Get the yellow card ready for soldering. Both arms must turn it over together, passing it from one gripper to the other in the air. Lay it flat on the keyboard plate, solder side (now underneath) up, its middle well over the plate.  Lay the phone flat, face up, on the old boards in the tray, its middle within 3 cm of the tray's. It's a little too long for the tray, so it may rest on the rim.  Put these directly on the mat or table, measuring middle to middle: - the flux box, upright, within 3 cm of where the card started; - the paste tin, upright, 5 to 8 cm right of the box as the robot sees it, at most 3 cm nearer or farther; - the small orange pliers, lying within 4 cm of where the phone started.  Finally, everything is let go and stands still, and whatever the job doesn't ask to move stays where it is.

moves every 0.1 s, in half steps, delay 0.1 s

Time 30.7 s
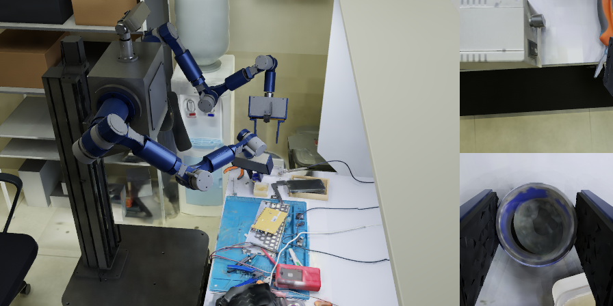C535 R527820667518589542592500460035e468754576 L537798695494588454401500513080e481766732

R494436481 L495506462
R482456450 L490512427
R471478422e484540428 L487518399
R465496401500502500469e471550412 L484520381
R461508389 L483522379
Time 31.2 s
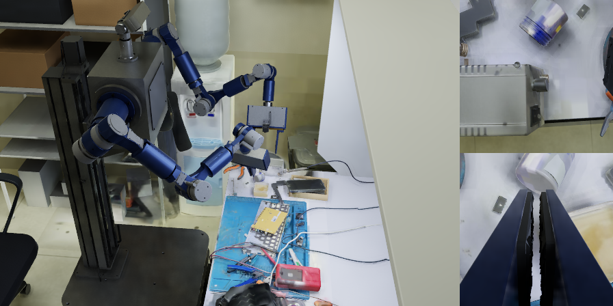C535 R521809652519588543592500460000e468757564 L534801673494588454401500513080e478766723

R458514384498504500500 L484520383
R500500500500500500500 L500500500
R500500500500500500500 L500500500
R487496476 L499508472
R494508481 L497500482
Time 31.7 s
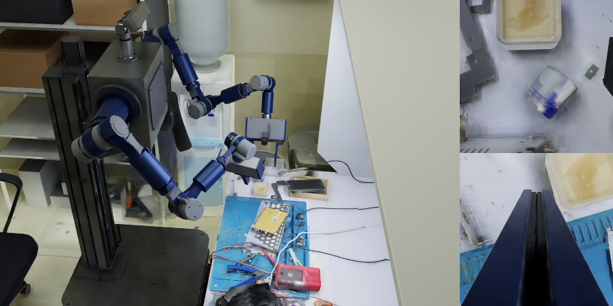C535 R516810641519588543591500459000e464762552 L532803661494588454401500513080e476766716

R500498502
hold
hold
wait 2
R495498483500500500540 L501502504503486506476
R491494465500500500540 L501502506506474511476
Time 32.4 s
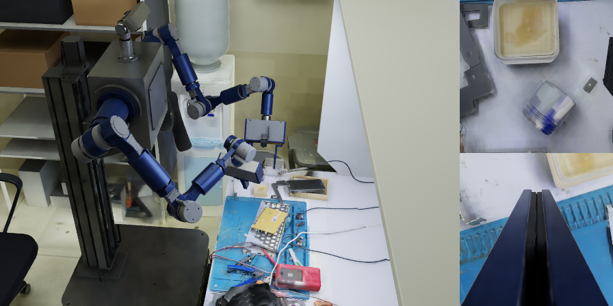C535 R516810639519589542591500459009e463763548 L532804660494588454401499511072e476766714

R485486432500500500533 L501506508512450520494
R475482403500500500513 L500508512515426528500
R472482385 L498508513518418531500
R471480379 L499510515519414535500
R473480377 L501510514519412535500
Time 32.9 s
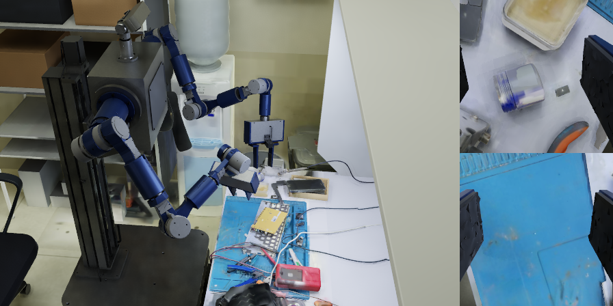C535 R510805617519588543591500459052e457762530 L532806663498593464417478449057e472764705

R473480379e446486408 L501508514521412535500
R474482383e443482415 L501506514521414535500
R473482391 L500506512518414533500e516464477
R479488421 L501506514518414533500e520466486
R486494450 L501508516519414535500
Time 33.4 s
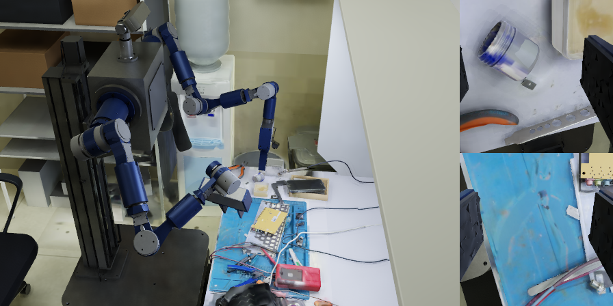C535 R503799585519588542591500458052e444756506 L532809668488597478504478402057e474754695

R494498477 L501508514518418533500
R499500494 L502504512518422529500
L501502508512444522500
L503500506507468513500
L503500504503484506500
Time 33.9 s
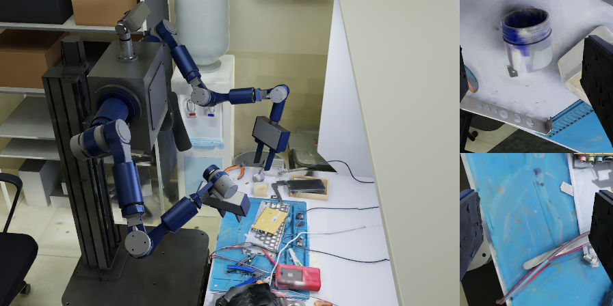C535 R502799582519589542591501458052e441754502 L532811671476595480563500422057e480746694

hold
hold
hold
L497512496
L497524493
L492538491
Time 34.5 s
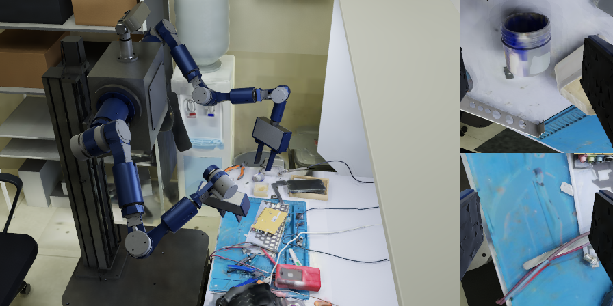C535 R502799582519589542591501458052e441754502 L532812671477595480564500423057e480746694

L490550490500498500500
L490548490
L490540492
L493526495
L495516497
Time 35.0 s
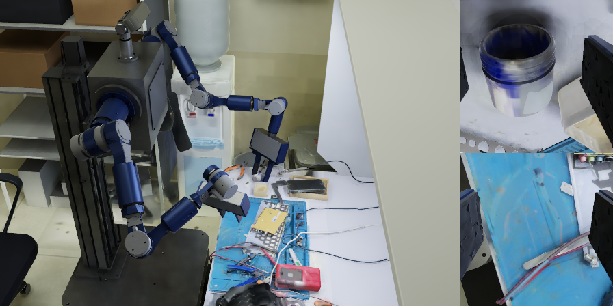C535 R502799582519589542591501458052e441754502 L529824668477595480565500424057e478750694

L498508498500500500460
L500502500500500500460
L500500500500500500467
L500500500500500500467
L500500500500500500467
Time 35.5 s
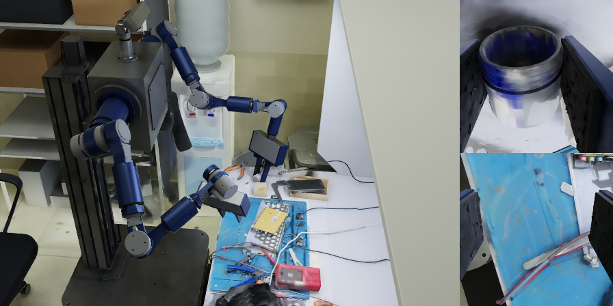C535 R502799582519589542591501458052e441754502 L529825668477595480565500424035e477750694

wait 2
L500486500
L500472500
L500458500500514498490
L500448500499530494490
L502462498498556488490
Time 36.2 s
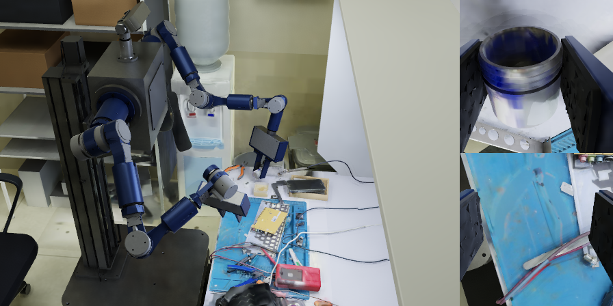C535 R502799583519589542591501458052e441754502 L529818668476595482559499419035e477749694

L500478498497578484490
L500486498497586484490
L500490498497590484490
L500492498495592483490
L498492498495590483490
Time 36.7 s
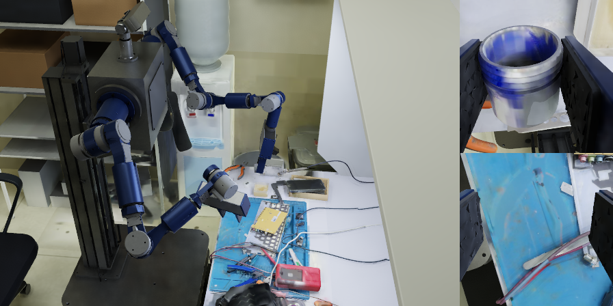C535 R502799583519589542591501458052e441754502 L530812667484599496475492404035e477751694

L497492496497592482490
L497494496497592482490
L495492485490582480490
L490494471484572479490
L472500436463548476490
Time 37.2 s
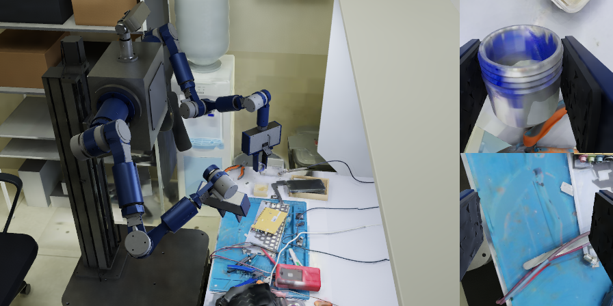C535 R502799583519589542591501458052e441754502 L529809665500600497414498448035e470760697

L460502406445526476490
L450504387435516478490
L447504382429510479490
L447502380427508479490e373558538
L444504378427508479490
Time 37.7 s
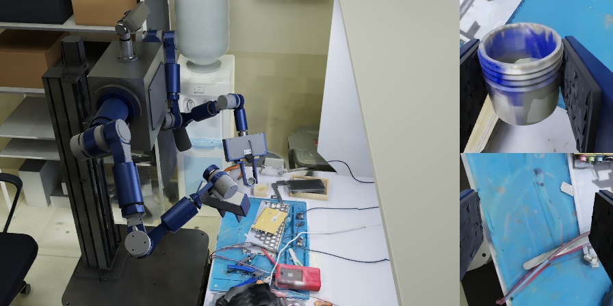C535 R502799583519589542591501458052e441754502 L517808633518575436404498471035e444777704

L448506388431506480490
L450512396436506484490
L466530429455504488490
L482546459473502495490
L492538481487500498490
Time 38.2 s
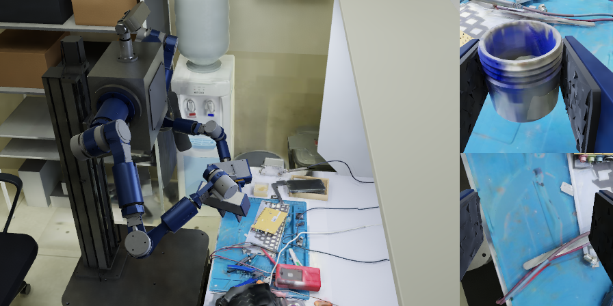C535 R502799583519589542591501458052e441754502 L507814609521532408403500477035e426784714

L499528496
L500514500e508504511
Le506502509
hold
hold
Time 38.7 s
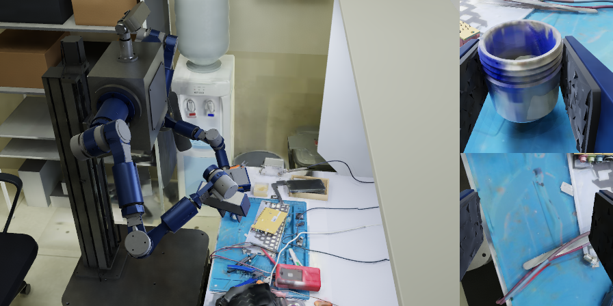C535 R502799583519589542591501458052e441754502 L506819609522531407403499477034e428785717

hold
L500504500
L500508502
L501514504
L501520504
L500516502
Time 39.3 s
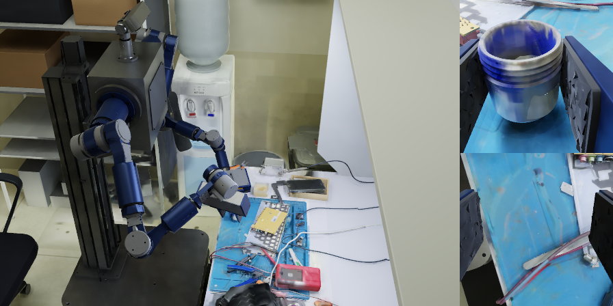C535 R502799583519589542591501458052e441754502 L506821609522530407403499477034e428785718

L500510502
L500504500500500500521
L500502500500500500521
L500500500500500498515
hold
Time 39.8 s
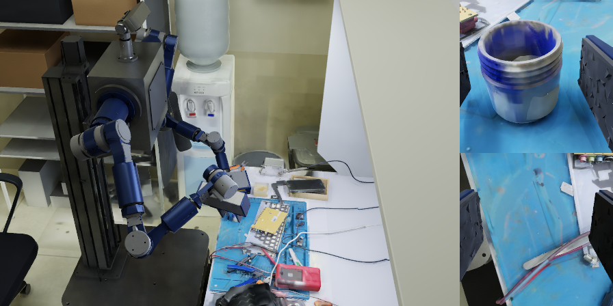C535 R502799583519589542591501458052e441754502 L507822610522530407403500477054e429785718

hold
hold
L499488504
L500476508
L504458522508504500526
L511446535515506501526
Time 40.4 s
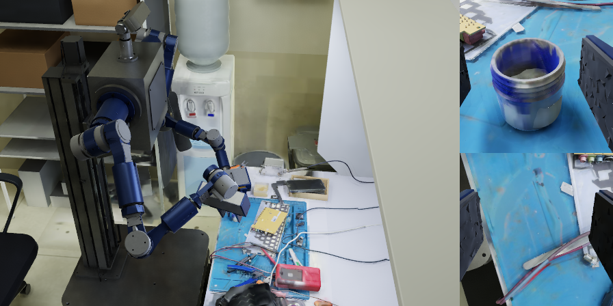C535 R502799583519589542591501458052e441754502 L506817612521533408402499478074e432785719

L534454559531514500507
L549468578547522501500
L564476590555524502500
L574480598561526501500
L573478594557526499500
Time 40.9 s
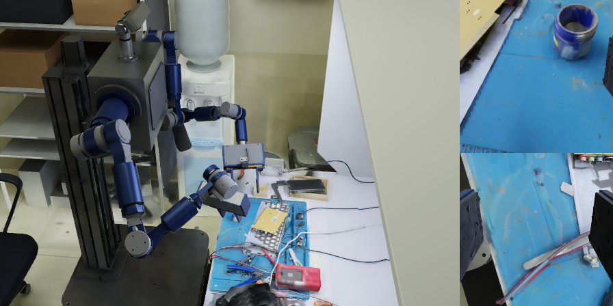C535 R502799583519589542591501458052e441754502 L517809630505565424400502495080e452781720

L570478589553524500500
L549482564539516501500
L532486539524510499500
L514496518512506500500
L505498503
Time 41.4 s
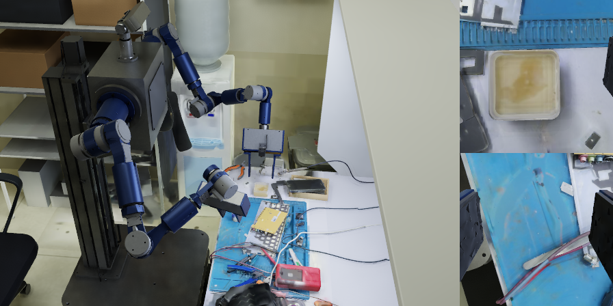C535 R502799583519589542591501458052e441754502 L531806648495588453401500512080e480765721

hold
hold
L498514502500500500494
L498528502500500500494
L496546503
L497560505500502500500
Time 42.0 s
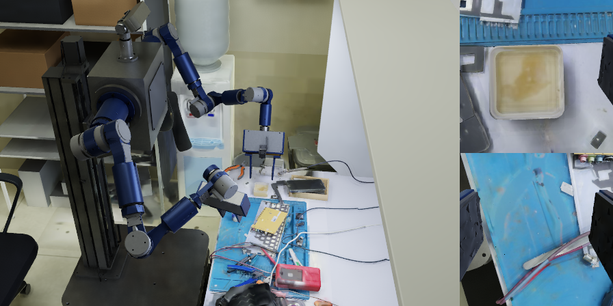C535 R502799583519589542591501458052e441754502 L530810648494588453401500513075e480766721

L497554505
L498544500
L500530500
L500518500
L500508500500500500460
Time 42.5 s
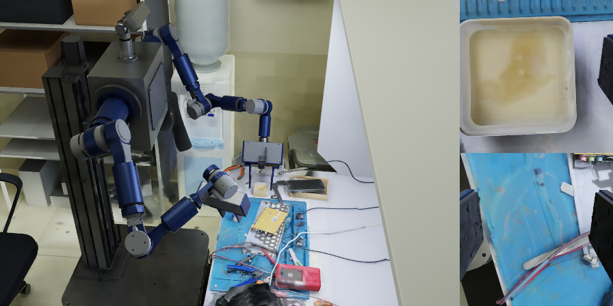C535 R502799583519589542591501458052e441754502 L530821648494588453401500513075e477768723

L500502500500500500460
L500500500500500500460
L500500502500500500460
L500500502500500500460
L500482498
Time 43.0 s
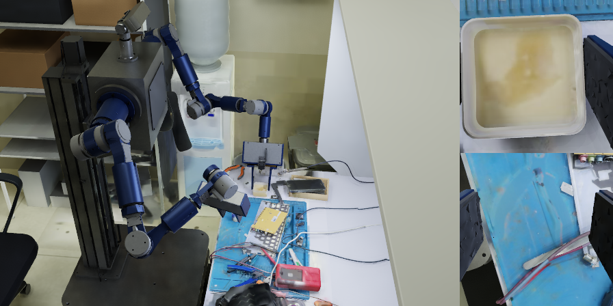C535 R502799583519589542591501458052e441754502 L530822648494588453401500513056e477768722

L498466498
L480458479
L462452458
L436472433500496500490
L414494412
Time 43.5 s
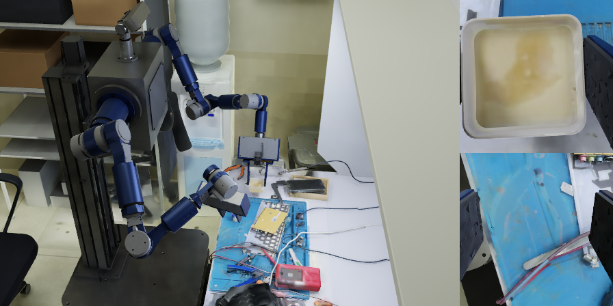C535 R502799583519589542591501458052e441754502 L522812640495588454401501511056e474769718

L422510421498498500490
L434522433
L463528464500498500490
L487524486
L497514496
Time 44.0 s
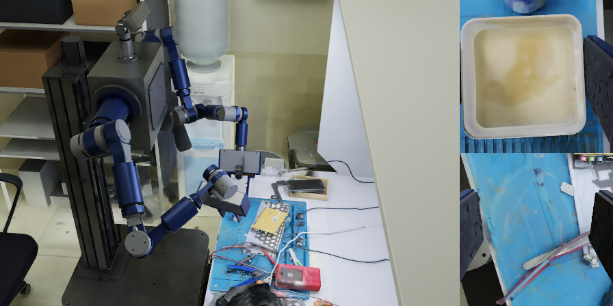C535 R502799583519589542591501458052e441754502 L508816626495588453401500511056e465772711

hold
hold
hold
L500504500
L500506500
L498510500
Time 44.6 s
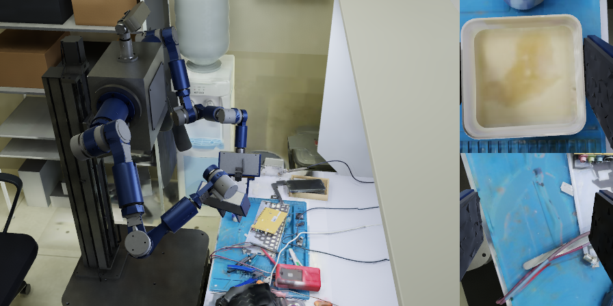C535 R502799583519589542591501458052e441754502 L508818626495588453400500510056e465773711

L500516500
L500514500
L500508500
L500504500500500500518
L500502500500500500518
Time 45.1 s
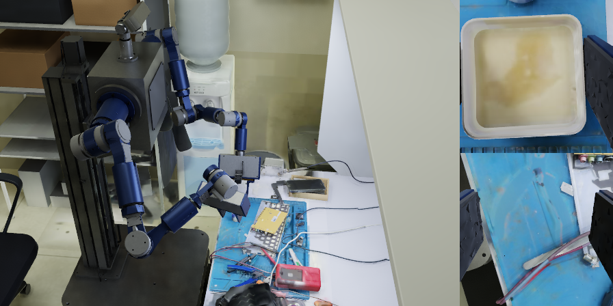C535 R502799583519589542591501458052e441754502 L507821625495588453400500510058e464773711

L500500502500500500512
hold
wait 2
L500482498
L500464500
L512442518500496500500
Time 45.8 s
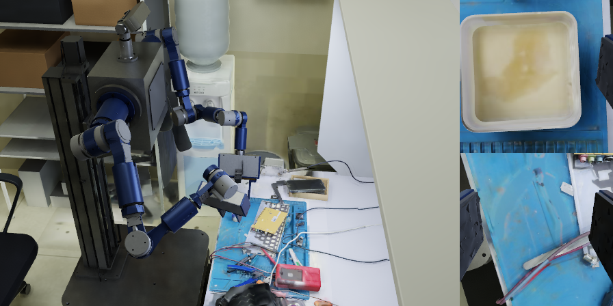C535 R502799583519589542591501458052e441754502 L508818626495588453401500510073e465773712

L523426534500494500500
L543440565500488500500
L560456592500484500500
L569462605502482500500
L571464609500480500500
